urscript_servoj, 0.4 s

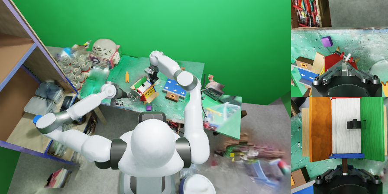R joints 35 87 -98 42 34 16 -74, 619 -51 96, -7 7 -99, 71 70 0, 12. L joints -7 -26 47 -115 51 -43 37, 463 105 160, 31 -44 -84, 34 88 -33, 11. Camera -128 30 1247, 48 -2 -88, -2 -100 1
servoj([0.6119, 1.5111, -1.7157, 0.7272, 0.5875, 0.2718, -1.2970]) # right
rq_move(221) # right
servoj([-0.1203, -0.4620, 0.8116, -2.0124, 0.8892, -0.7458, 0.6504]) # left
rq_move(223) # left

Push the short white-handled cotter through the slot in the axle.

rq_move(255) # right
servoj([-0.1353, -0.4434, 0.8770, -2.0602, 1.2996, -0.7554, 0.4004]) # left
rq_move(255) # left
